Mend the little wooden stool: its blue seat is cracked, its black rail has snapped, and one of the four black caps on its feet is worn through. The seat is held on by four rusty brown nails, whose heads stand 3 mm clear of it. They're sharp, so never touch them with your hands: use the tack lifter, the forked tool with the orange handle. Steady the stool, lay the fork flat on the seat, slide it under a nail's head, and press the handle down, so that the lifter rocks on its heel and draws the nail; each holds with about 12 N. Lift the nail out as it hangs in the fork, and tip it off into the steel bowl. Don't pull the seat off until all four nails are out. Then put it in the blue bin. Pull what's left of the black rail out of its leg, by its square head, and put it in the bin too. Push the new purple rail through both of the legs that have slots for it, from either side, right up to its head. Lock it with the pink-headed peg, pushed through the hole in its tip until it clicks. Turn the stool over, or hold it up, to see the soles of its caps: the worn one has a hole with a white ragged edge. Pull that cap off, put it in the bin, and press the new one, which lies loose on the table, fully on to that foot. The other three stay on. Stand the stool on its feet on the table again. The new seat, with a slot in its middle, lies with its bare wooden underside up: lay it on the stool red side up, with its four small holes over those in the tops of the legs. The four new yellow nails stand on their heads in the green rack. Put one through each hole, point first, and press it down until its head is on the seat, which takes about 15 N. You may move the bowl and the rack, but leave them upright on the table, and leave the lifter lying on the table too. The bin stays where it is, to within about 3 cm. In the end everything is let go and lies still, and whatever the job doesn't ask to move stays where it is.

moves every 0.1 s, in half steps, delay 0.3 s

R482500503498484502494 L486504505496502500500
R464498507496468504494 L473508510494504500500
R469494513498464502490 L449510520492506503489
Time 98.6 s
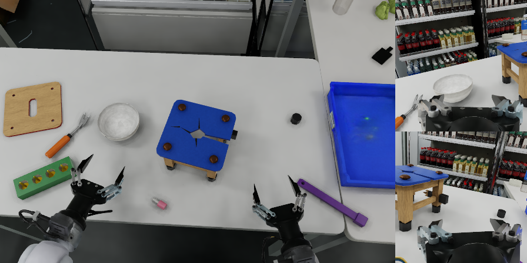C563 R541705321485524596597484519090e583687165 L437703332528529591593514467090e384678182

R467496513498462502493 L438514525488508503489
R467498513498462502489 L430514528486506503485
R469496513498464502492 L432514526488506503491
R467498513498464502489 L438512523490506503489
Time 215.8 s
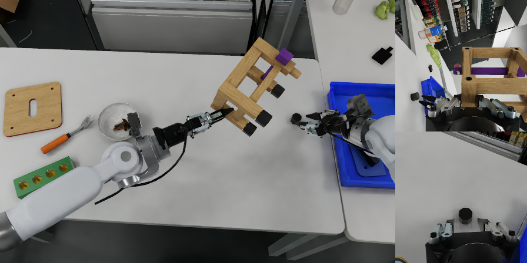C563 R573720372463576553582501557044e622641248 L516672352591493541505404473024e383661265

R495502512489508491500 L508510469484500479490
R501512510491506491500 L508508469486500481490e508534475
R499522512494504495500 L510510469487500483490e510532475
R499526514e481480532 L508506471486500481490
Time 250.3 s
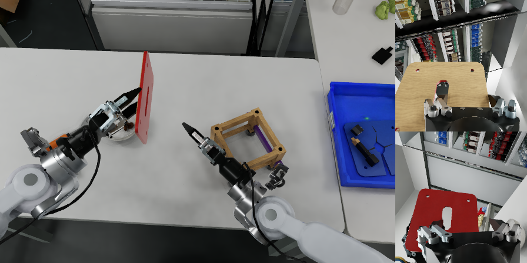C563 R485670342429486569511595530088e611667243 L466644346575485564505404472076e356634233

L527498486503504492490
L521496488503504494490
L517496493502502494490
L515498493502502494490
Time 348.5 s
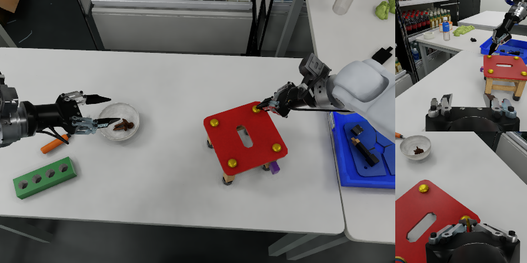C563 R534691365449580530550499587005e606594269 L445667349577549541546501411059e357638236

R509528485496500494500
R505518490496500496500
R502506494498500498500
R498496500500500500500
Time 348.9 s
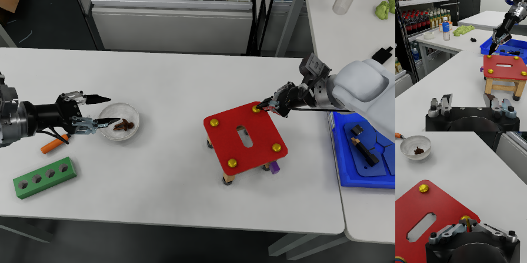C563 R534691365448580530550499587005e606594269 L445667349577549541546501411059e357638236

R508464495500500500516
R519430488500500500516
R518444495502500500511
R508482497
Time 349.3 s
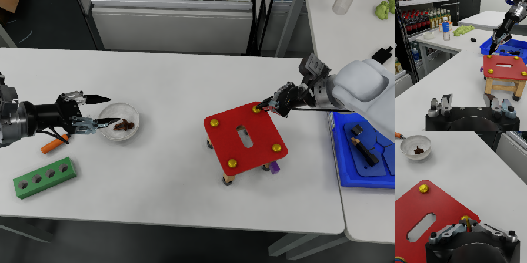C563 R534690365449581529549500587007e606594269 L445667349577549541546501411059e357638236

R502504494
hold
hold
hold
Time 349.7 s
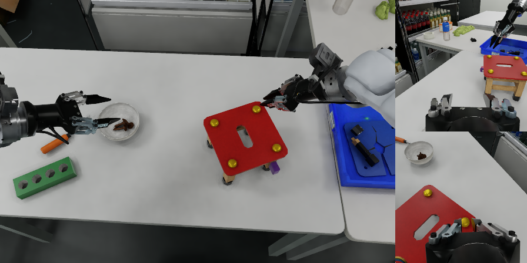C563 R536682364449580530549499587020e608590265 L445667349577549541546501411059e357638236

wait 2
R506488498500500500505
R512476495500500500505
R525446490500500500516
R535426481500500500513
R539414483502502502521
R539418483502500502514
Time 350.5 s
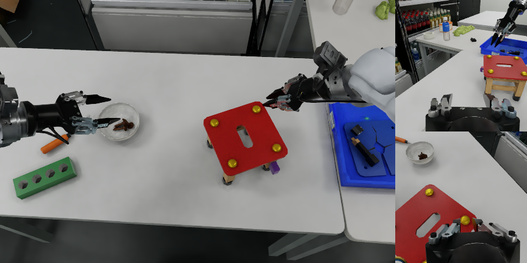C563 R538679362449581529549500587026e609588263 L445667349577549541546501411059e357638236

R539420483502500500521
R539416483502500500514
R521448490502500500509
R508482501
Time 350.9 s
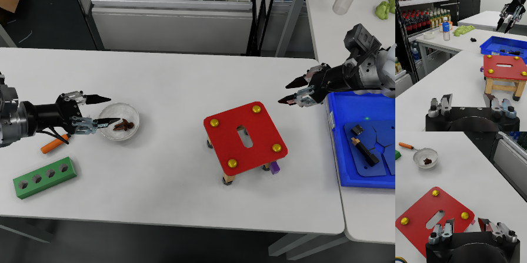C563 R546663358448580529549500587049e614583255 L445667349577549541546501411059e357638236

hold
hold
hold
hold
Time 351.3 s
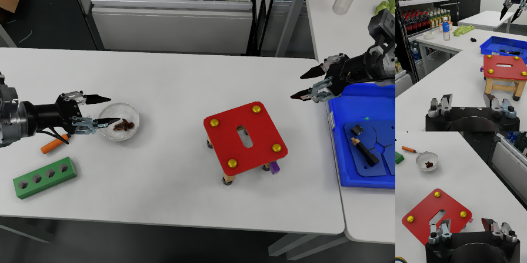C563 R550655356448580530549499587060e615580250 L445667349577549541546501411059e357638236

hold
hold
hold
hold
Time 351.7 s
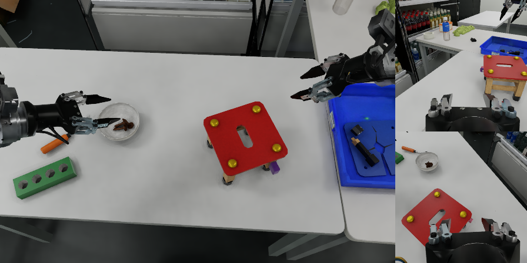C563 R550655357448580530549499587060e615580250 L445667349577549541546501411059e357638236

hold
hold
hold
hold
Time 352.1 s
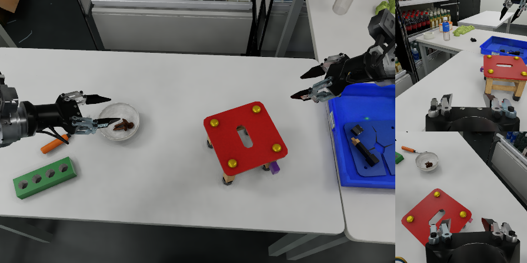C563 R550655357448580530549499587060e615580250 L445667349577549541546501411059e357638236

hold
hold
hold
hold
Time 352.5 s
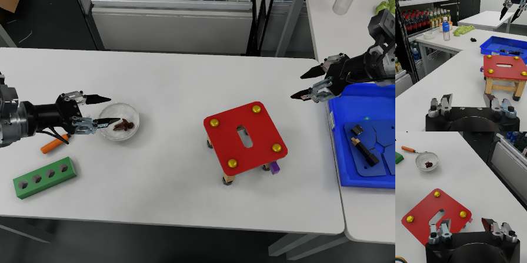C563 R550655357448580530549499587060e615580250 L445667349577549541546501411059e357638236

done
